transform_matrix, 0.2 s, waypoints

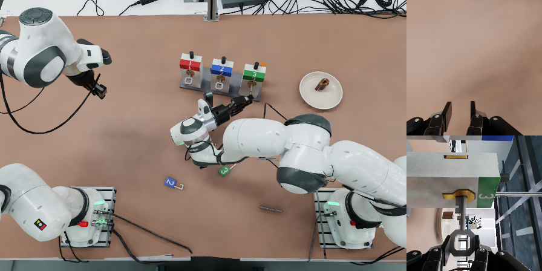R 419 -147 129, 47 -88 1, -2 1 100, 35. L 379 427 265, -1 1 -100, -51 -86 0, 30. Camera -43 32 1043, 32 2 -95, 0 -100 -2
right matrix: 0.885 -0.017 0.466 0.419 0.466 0.008 -0.885 -0.147 0.011 1.000 0.015 0.129; gripper: 0.035
left matrix: 0.862 -0.508 -0.012 0.379 -0.508 -0.862 0.007 0.427 -0.014 0.000 -1.000 0.265; gripper: 0.030

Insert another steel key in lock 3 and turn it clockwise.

right matrix: 0.884 -0.029 0.466 0.421 0.466 0.006 -0.885 -0.144 0.023 1.000 0.018 0.129; gripper: 0.000
left matrix: 0.861 -0.508 -0.005 0.379 -0.508 -0.861 0.007 0.427 -0.008 -0.003 -1.000 0.266
